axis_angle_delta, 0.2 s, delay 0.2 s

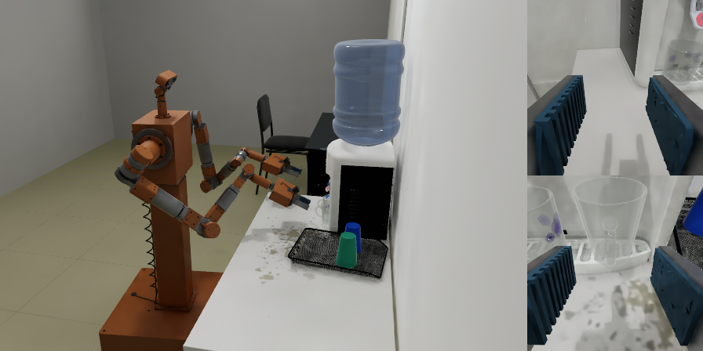R 623 -36 108, 91 -6 -42, -7 -100 -1, 46. L 572 243 151, 93 -24 -27, -25 -97 0, 37. Base. Camera 641 -1914 922, -10 93 -34, 99 11 0

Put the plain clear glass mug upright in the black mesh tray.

right position: 0.6 0.2 -0.9; rotation: 0.18 0.96 0.21 0.3; gripper: 4.6
left position: 0.0 0.0 0.0; rotation: 0.71 0.61 -0.37 0.1; gripper: 3.5
base: 0.0 0.0 0.0
